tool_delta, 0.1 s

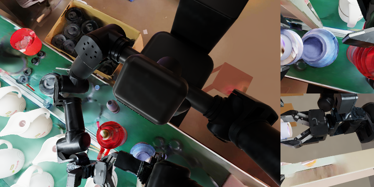R -46 642 -130, 96 -28 -10, -6 14 -99, 106. L 48 663 -104, 0 100 0, 38 0 92, 64. Camera 1076, 0 96 27, 100 0 0

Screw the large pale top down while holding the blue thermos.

R462495507520471491499 L500500500500500500459
